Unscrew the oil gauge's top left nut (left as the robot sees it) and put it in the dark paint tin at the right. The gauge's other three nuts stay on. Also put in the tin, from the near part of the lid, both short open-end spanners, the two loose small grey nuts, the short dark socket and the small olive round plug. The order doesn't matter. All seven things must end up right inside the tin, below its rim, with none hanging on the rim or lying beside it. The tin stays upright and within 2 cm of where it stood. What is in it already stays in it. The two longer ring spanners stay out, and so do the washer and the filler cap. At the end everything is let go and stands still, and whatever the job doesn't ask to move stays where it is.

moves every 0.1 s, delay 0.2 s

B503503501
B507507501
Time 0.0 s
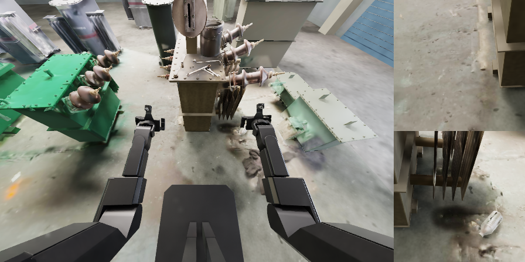C560 R581626349512551585599485495099e583604231 L437631348488555583599516503099e434605231

B510510500
B513513500
B515514500
B515514500
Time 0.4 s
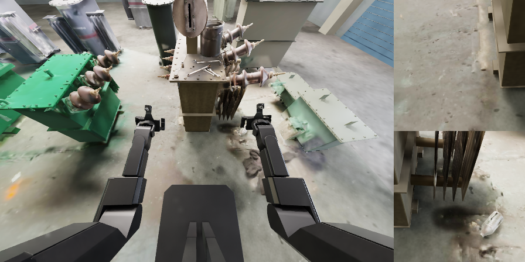C560 R580626350512551585599485495099e582604231 L437631348488555583599516503099e433605231

B515515500
B515515500
B515515500
B515514500
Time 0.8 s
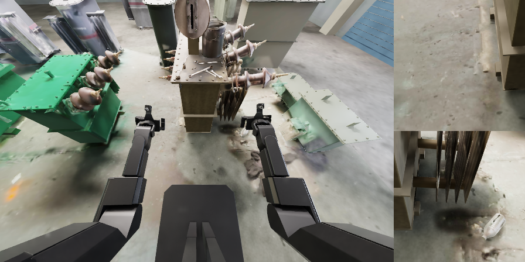C559 R580627351513551585599485494099e582606232 L437632350489555583599516503099e433606233

B515514500
B515514500
B515514500
B515515500
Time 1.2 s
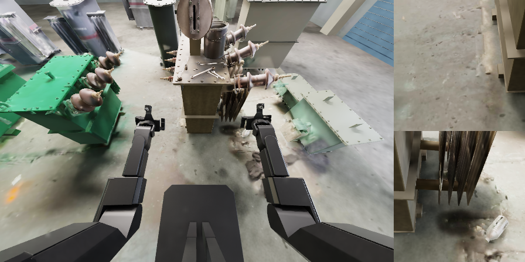C560 R578627347513551585599485494099e579605229 L435631348489555583599516502099e430606231

B515515500
B515515500
B515515500
B515514500
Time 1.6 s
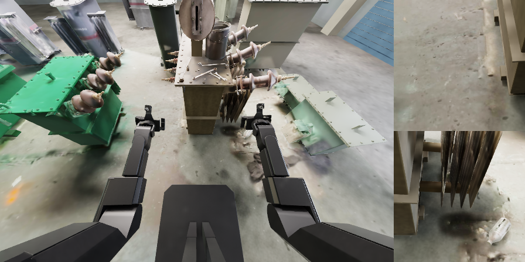C560 R579625349513551585599485494099e580603230 L436629348489555583599516503099e431604231

B515514500
B515514500
B515514500
B515515500
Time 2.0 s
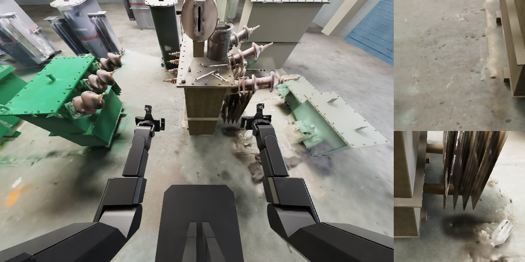C560 R577631352513551585599485494099e579609234 L434636351489555583599516503099e430610234

B515515500
B515515500
B515515500
B515514500
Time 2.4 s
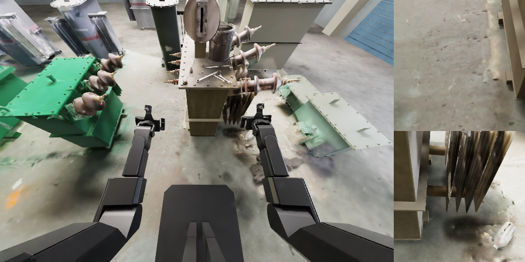C559 R579628350513551585599485494099e580606232 L436633350489555583599516502099e431607233

B515514500
B515514500
B514514500
B514515500
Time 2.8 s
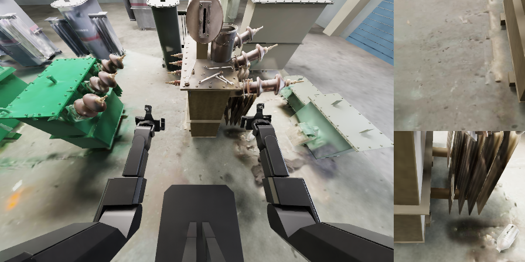C559 R576628349513551585599485494099e578607230 L433633348489555583599516502099e429607231

B514515500
B515515500
B515515500
B515514500
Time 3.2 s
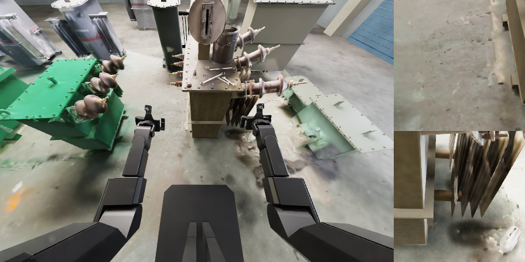C560 R579634350512551585599485495099e581612232 L436639349488555583599516503099e432613231

B515514500
B515514500
B515514500
B515515500
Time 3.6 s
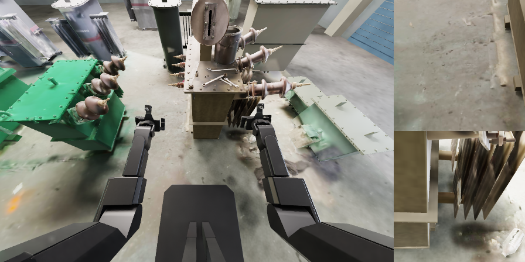C560 R580626348513551585599485494099e581605229 L437631347489555583599516503099e432605230

B515515500
B515515500
B515515500
B515514500
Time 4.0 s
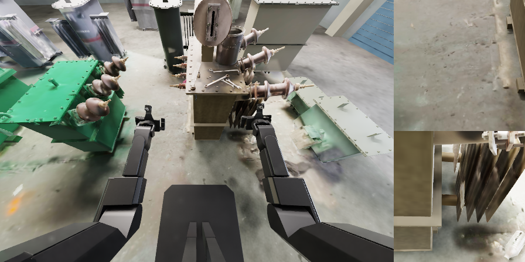C560 R583623350513551585599485494099e585601231 L440628349489555583599516503099e436602231

B515514500
B515514500
B515514500
B515515500
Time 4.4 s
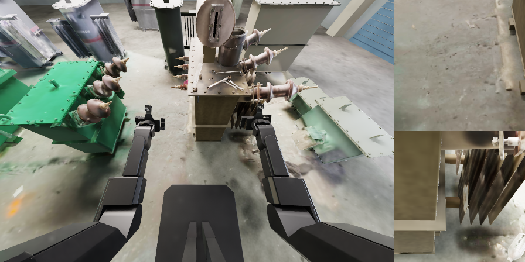C559 R576627352512551585599485495099e578605233 L433632350488555583599516503099e429606233

B515515500
B515515500
B515515500
B515514500
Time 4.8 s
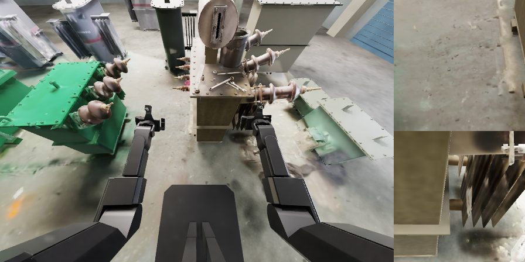C559 R580626352513551585599485495099e582605233 L437631350489555583599516503099e433605233

B515514500
B515514500
B515514500
B515515500
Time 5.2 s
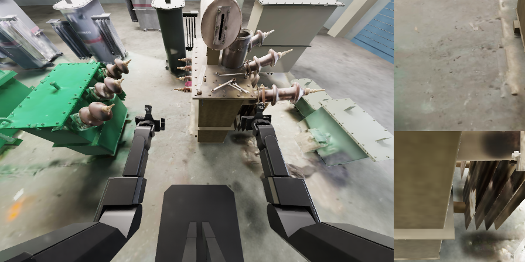C560 R578627351513551585599485494099e579606232 L435632351489555583599516502099e430606234

B515515500
B515515500
B515515500
B515514500
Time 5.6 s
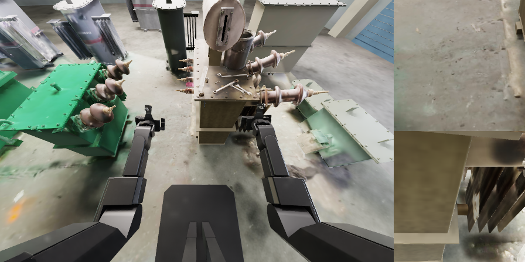C559 R577627349513551585599485494099e578605231 L434632349489555583599516502099e429606232

B514514500
B514514500
B514514500
B515514500
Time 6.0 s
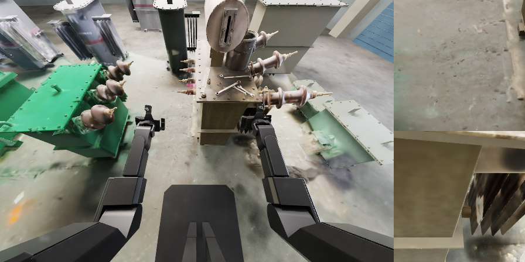C560 R577629350512551585599485495099e579607232 L434633349488555583599516503099e430608232

B515515500
B515515500
B515515500
B515515500
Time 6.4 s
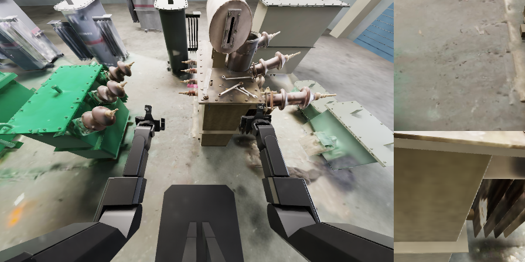C560 R581630349513551585599485494099e582608230 L438634349489555583599516502099e433609232

B515514500
B511511500
B508507500
B505504500
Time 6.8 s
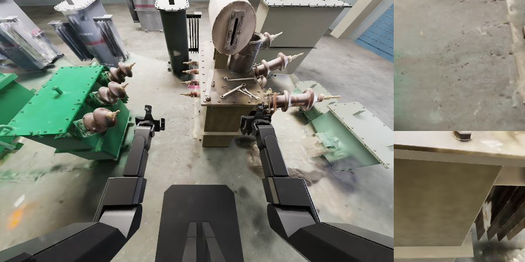C560 R581630351512551585599485495099e584608233 L438635349488555583599516503099e435609232

hold
hold
hold
hold
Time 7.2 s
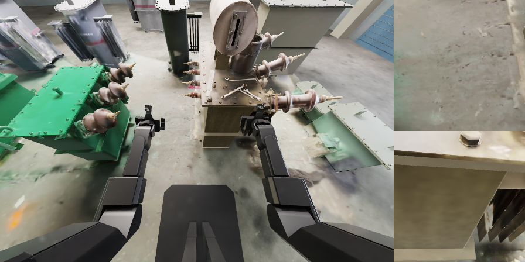C559 R582627350514551585599485493099e582605231 L439631351490555583599516501099e433606234

R500489502502501506500
R500478504503503512500
R503460507506505518500
R500447511509506523500
R496439515511507525500
R494439516510507526500
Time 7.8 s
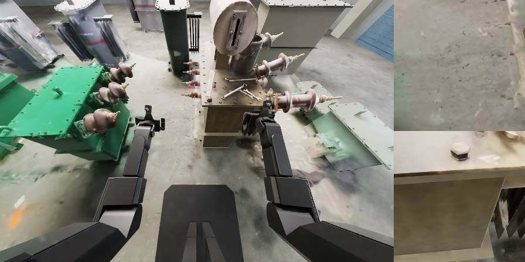C559 R582620350508551586599504489099e580605232 L439631351490555583599516501099e433606234

R489443519510507526494
R486445523510507526494
R478450528509507527487
R475452531509507526491
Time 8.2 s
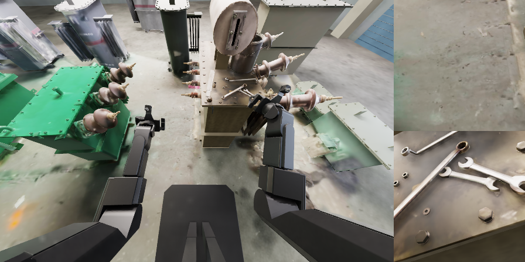C559 R580599357500541591590540482095e571606241 L439631351490555583599516501099e433606234

R470454533509505526485e469489541
R471458534508505525491e474486540
R471461535507504522485
R463462536507503525491
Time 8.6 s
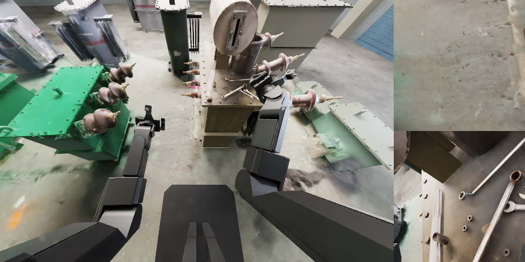C559 R572581368497529596567572481076e558603256 L439631351490555583599516501099e433606234

R474478522504502517485e485488523 Le500500500
R479479521503503516491e493488521
R492491512501502507495e506494511 Le500500500
R495492508501500503500e509496508 Le500500500
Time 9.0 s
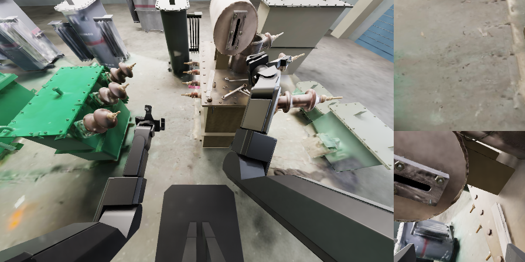C559 R561568380495518598542590485056e548597269 L439631351490555583599516502099e433606234

R487482515503501510500
R493484514503502508491e501491514 Le500500500
R484472522505503514491
R484483514503501509495e496490514 Le500500500
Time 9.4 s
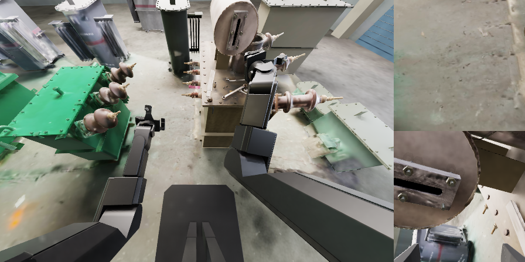C559 R559564384497515599531594487051e549595272 L439631351490555583599516501099e433606234

R487494508500499506500e503495508 Le500500500
R485485515502501509500
R493487513502503508492e499491512 Le500500500
R485478520503502513492
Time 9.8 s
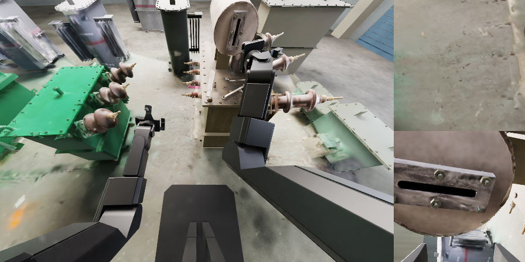C559 R554557390497510599518598490043e547591278 L439631351490555583599516501099e433606234

R485485512503500508495e498491511 Le500500500
R489495507500499505500e505495506 Le500500500
R487488511502501507500
R488481518503504512495
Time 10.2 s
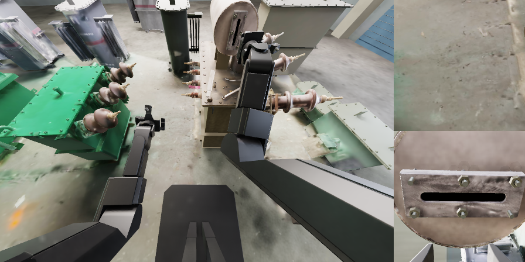C559 R551551395499506600503600494035e546586283 L439631351490555583599516501099e433606234

R490486515502502509495e498488513 Le500500500
R480484513503499510500e499488512
R486491512501501506500
R494492514500502507500
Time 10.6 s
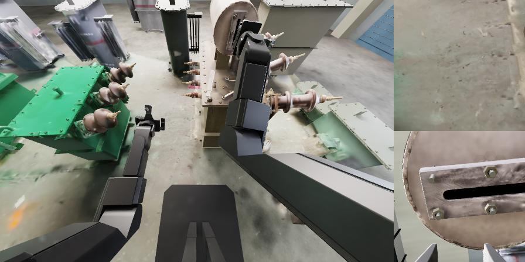C559 R546544400502501600490599499030e544582287 L439631351490555583599516501099e433606234

R495489508502501506500e502492508
R491496503500499503500e503497503
R494502501
R501504501
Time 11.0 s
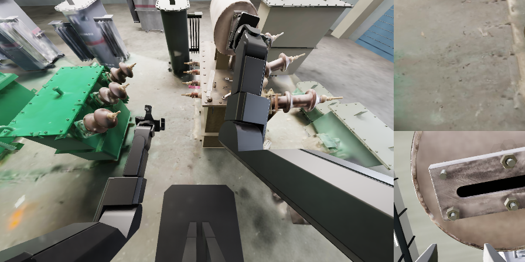C559 R545541403504500600481598501030e544579290 L439631351490555583599516501099e433606234

R502503501
R502503501
R502502501
R502501500
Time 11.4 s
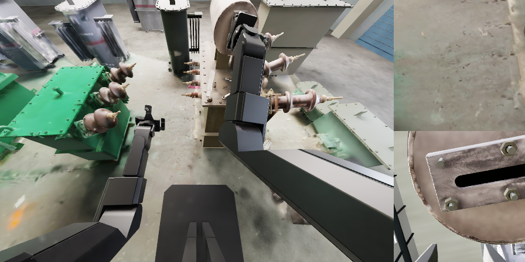C559 R543541403503500600482598500030e544579290 L439631351490555583599516501099e433606234

R502500500
hold
hold
hold
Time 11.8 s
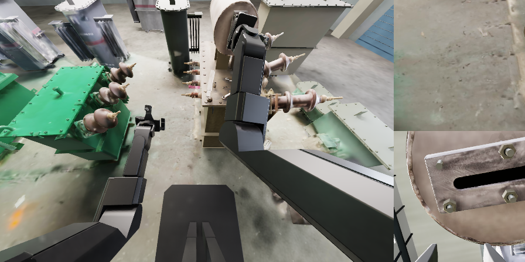C559 R544541404504501600482598500030e544579291 L439631351490555583599516501099e433606234

hold
R500498507501500501500
R501496515
R501497521499500503500
R503493522500500504500e519483517
R503495515e522489512
R505501512
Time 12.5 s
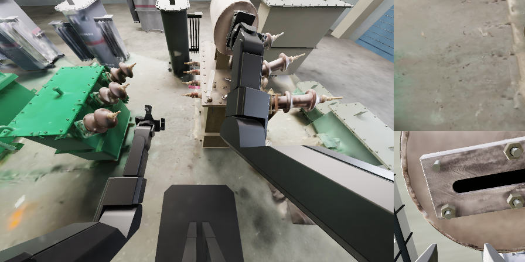C559 R543540409503500600480598501030e546576293 L439631351490555583599516501099e433606234

R500500512
R494496510
R496494509e511490508
R498496508e515491507
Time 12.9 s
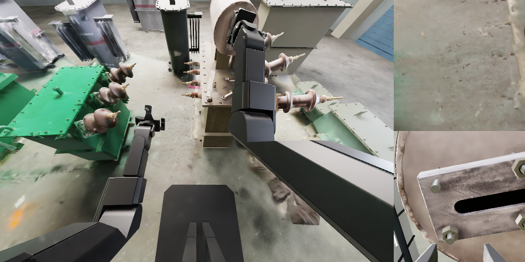C559 R545541413504500600480598500030e552573297 L439631351490555583599516501099e433606234

R502499509
R501498508
R497497508
R497497508
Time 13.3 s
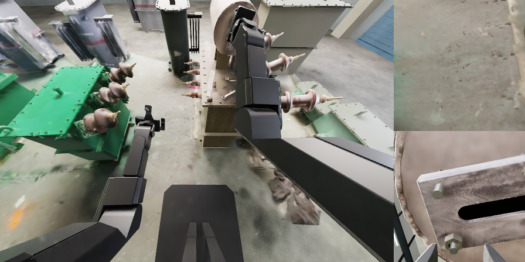C559 R545540416504500600480598500030e556570299 L439631351490555583599516501099e433606234

R498497505e508493505
R499498503e508495503
R501497501
R500497501
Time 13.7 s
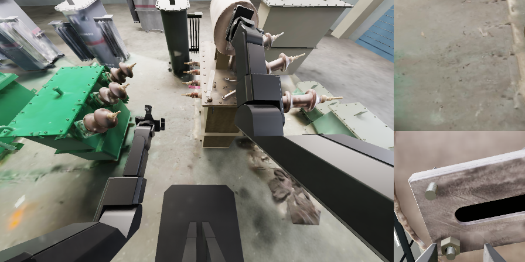C559 R544540418503501600479598500030e557568300 L439631351490555583599516501099e433606234

R498496501
R498496501
R498496500500500501470
R498497500500500501470
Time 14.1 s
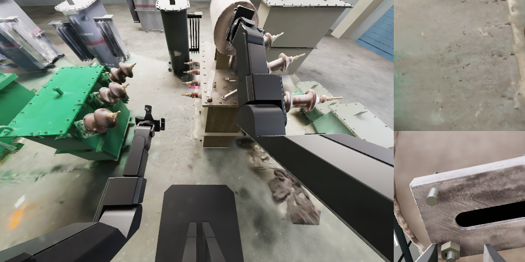C559 R545540418503501600480598500030e558568300 L439631351490555583599516501099e433606234

R498499500500500501484
R498502500500499501489
R498502500500499501489
R498502500500500501489
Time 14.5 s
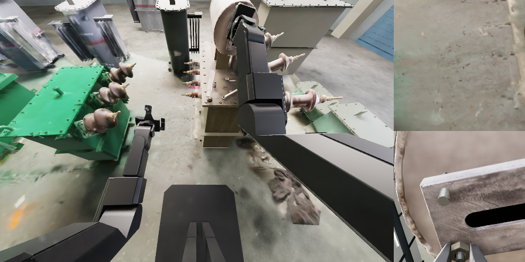C559 R545539419504500600480598501012e558567301 L439631351490555583599516501099e433606234

R498502500
R499502500
hold
R499502500
R499502500
R499502500
R499502500
R499502500
R500502500499500489490
R500502500499500478490
R499501500499499462490
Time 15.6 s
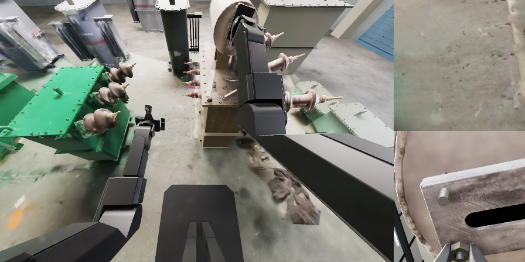C559 R545539419504500600481598501012e559567301 L439631351490555583599516501099e433606234

R499501500499499451490
R500501500499499446490
R500501500499499446490
R500501499499499446490
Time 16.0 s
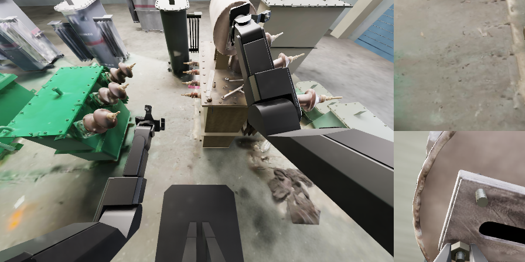C559 R544539419504500600536593498012e568562303 L439631351490555583599516501099e433606234

R500501499500500447490
R500501499500500447490
R500501499499500446490
R501501499499499446490
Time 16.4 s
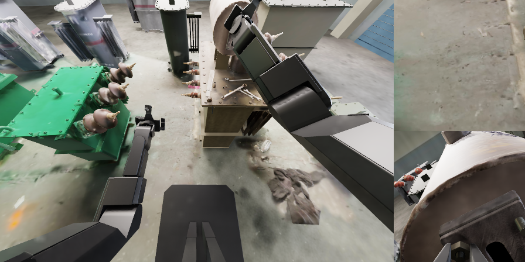C559 R544539418504500600591542497012e579551306 L439631351490555583599516501099e433606234

R501501498499499446490e514470504
R501501498499500457490e509479502
R501501499500500471490
R501500500500500484490
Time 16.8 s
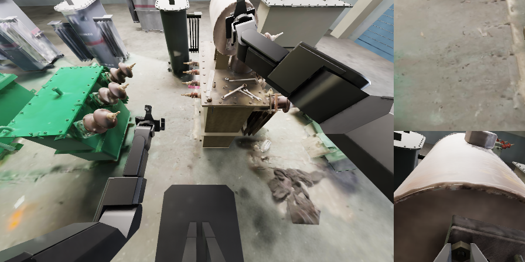C559 R544539418504500600595469497012e585539308 L439631351490555583599516501099e433606234

R501501500500500495490
hold
hold
R501501492
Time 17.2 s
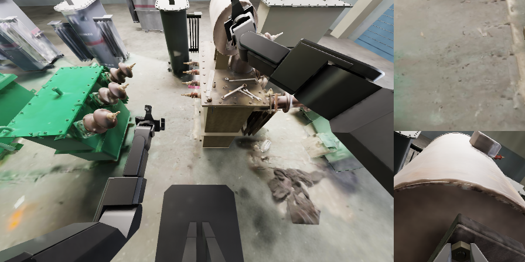C559 R544539418503500600587451497012e587535308 L439631351490555583599516501099e433606234

R501501485
R500501474497499501490
R500504467492500503490
R508506462486500506490
R516503460482500509490
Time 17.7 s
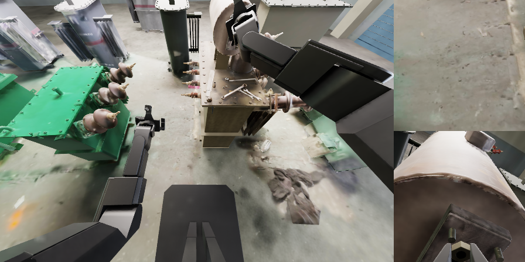C559 R546538412506504600588452497012e591535306 L439631351490555583599516501099e433606234

R534500466479501511490
R546495473479502513490
R553493477478504512490e538493476
R555490479478505512490e534492477
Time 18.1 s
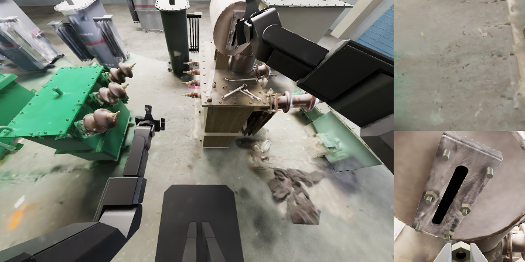C559 R554544398505536593593465508012e604533300 L439631351490555583599516501099e433606234

R551493479478505514490
R553496479478505512490
R554494482479506511490
R555495484480507510490
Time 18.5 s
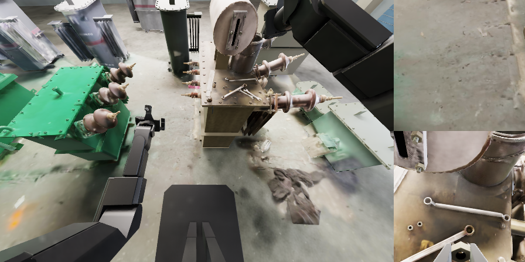C559 R572545388499567574598486513012e616530292 L439631351490555583599516501099e433606234

R547496487483506509490
R541497489486505508490
R531498492489504506490
R526498494492504504490e507481493
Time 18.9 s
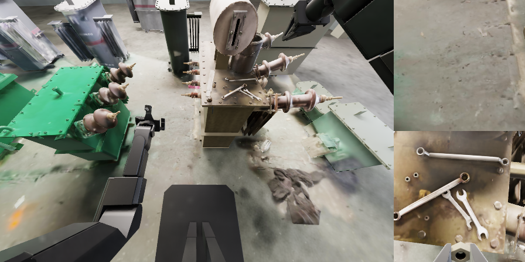C559 R588545380492585552599503510012e623524286 L439631351490555583599516501099e433606234

R515497497496503503490e506484495
R514497499499503498490
R505500500
R503502499
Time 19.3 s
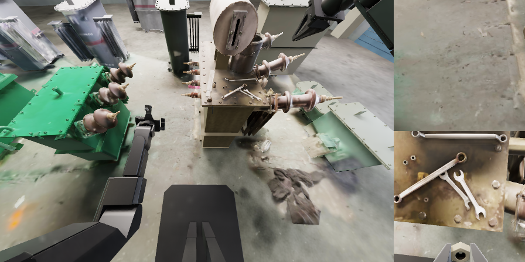C559 R595544378488589544599510506012e625520284 L439631351490555583599516501099e433606234

R502502499
R502502499
R502501499
R502501499
R502501500
R502501500
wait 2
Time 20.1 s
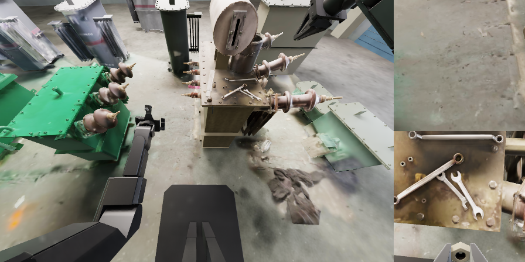C559 R596544378489589544599510505012e625519284 L439631351490555583599516501099e433606234

B505501500
B510501500
B515501500
B519500500
B520500500
B521500500
B521500500
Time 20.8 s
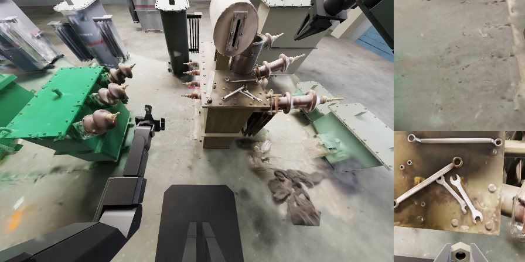C559 R594544380489589544599510506012e624519286 L437631351489555583599516502099e432606234

B521500500
B521500500
B521500500
B521500500
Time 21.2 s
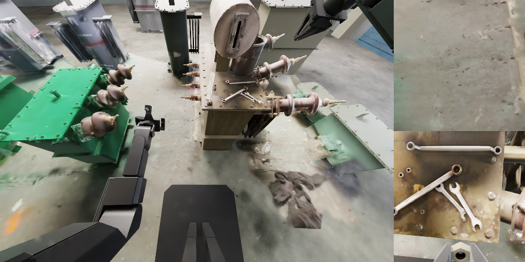C560 R593549375488589544599510507012e624524282 L437636344488555583599516504099e434610227

B520500500
B520500500
B520500500
B520500500
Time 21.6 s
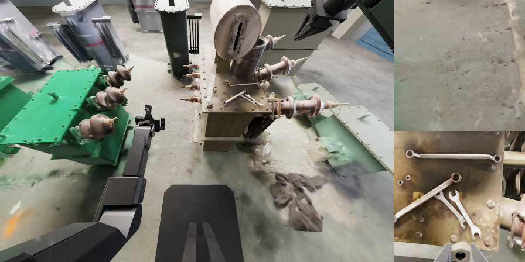C559 R592544377489589544599510506012e622519283 L435631347489555583599516503099e431606230

B521500500
B521500500
B521500500
B521500500
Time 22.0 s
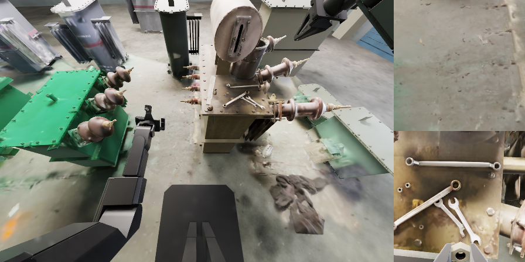C560 R590547377489589544599510506012e620522284 L433634348489555583599516503099e429608231

B521500500
B521500500
B521500500
B520500500
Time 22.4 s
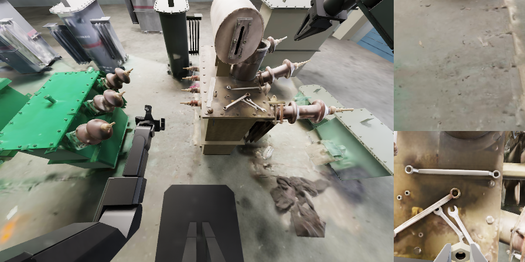C559 R592545378489589544599510505012e620520284 L434632351490555583599516501099e428607234

B520500500
B520500500
B520500500
B521500500
